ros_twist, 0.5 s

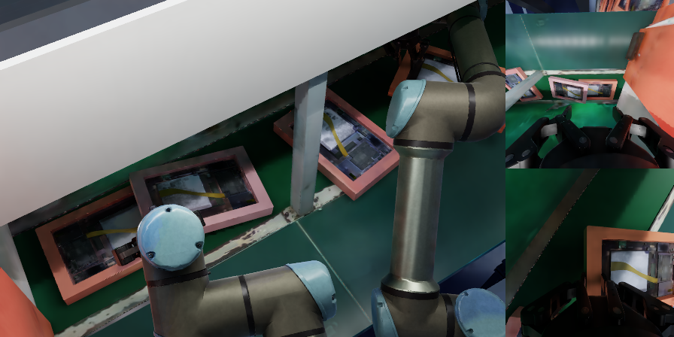R 686 -627 117, -21 -14 -97, -81 -53 26, 35. L 370 273 439, 50 -2 -87, 3 100 -1, 88. Camera -82 351 1275, 48 -29 -83, -51 -86 0

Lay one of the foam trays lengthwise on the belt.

right_twist: {linear: {x: -0.010, y: -0.057, z: -0.012}, angular: {x: 0.00, y: 0.00, z: 0.67}}
right_gripper: {position: 0.000}
left_twist: {linear: {x: 0.000, y: 0.000, z: 0.000}, angular: {x: 0.00, y: 0.00, z: 0.00}}
left_gripper: {position: 0.088}
